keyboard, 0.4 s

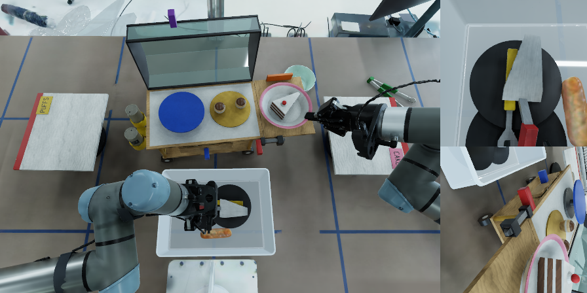R 252 595 312, -66 64 39, -55 -77 32, 4. L -57 741 83, 28 96 1, 1 1 -100, 36. Camera 811, 0 94 35, 100 0 0

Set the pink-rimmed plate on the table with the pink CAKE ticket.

R> r6 x4 L> r7 x1
